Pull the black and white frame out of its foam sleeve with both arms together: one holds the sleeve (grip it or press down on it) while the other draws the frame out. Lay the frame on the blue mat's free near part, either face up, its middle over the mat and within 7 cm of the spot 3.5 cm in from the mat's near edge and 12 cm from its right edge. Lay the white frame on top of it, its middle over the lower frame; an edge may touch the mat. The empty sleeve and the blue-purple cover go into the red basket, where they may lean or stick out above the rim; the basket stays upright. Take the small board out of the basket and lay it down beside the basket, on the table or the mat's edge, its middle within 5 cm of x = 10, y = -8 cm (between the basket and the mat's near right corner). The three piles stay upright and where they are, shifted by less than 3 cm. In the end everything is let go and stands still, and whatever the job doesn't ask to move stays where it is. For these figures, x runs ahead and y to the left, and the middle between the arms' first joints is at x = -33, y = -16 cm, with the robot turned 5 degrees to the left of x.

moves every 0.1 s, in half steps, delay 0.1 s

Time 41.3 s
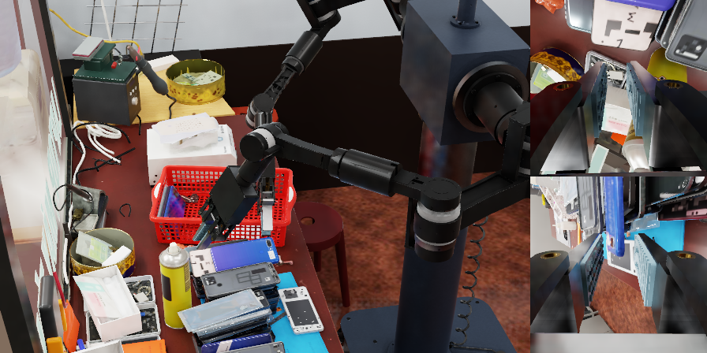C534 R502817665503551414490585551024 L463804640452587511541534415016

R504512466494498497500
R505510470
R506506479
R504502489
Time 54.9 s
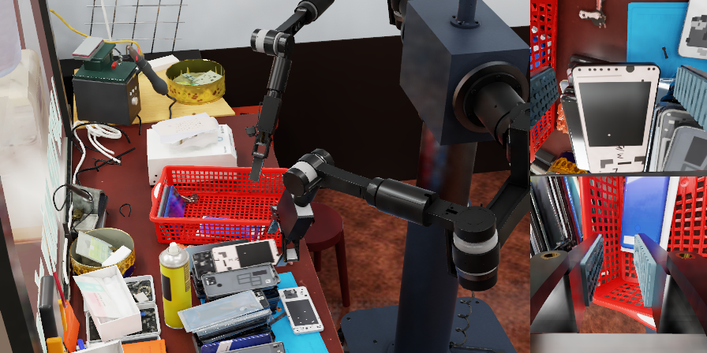C534 R494809712476582449509554583024 L506824656473591532523539411083

L499518508
L499508504
hold
hold
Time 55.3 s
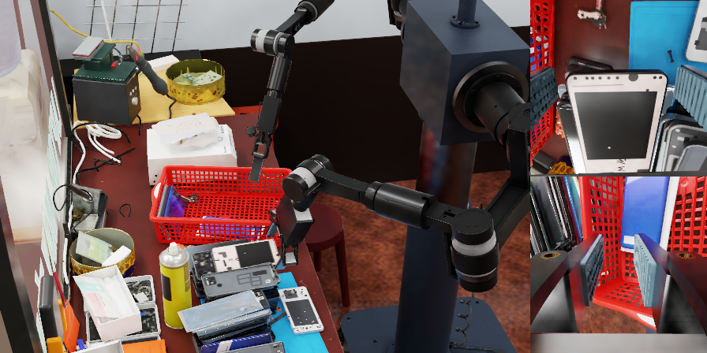C534 R494809712476582449509554583024 L506826657473591532523539411083

hold
L500500500500500500483
L498500498500500502483
L500500498500500500487
L500500498500500500495
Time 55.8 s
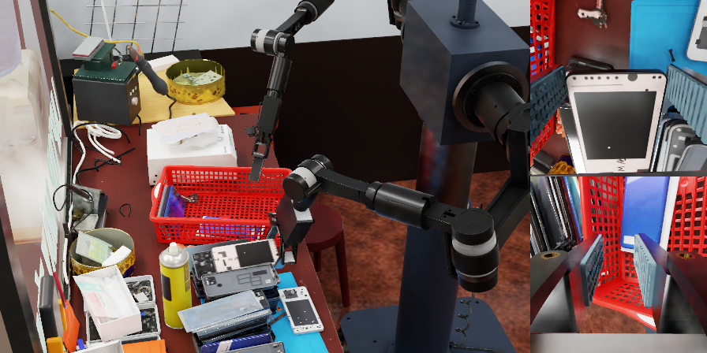C534 R494809712476582449509554583024 L506826657473591533522539411072

L498494500500500500495
L500488498500500500495
L510466500500500500505
L516448499
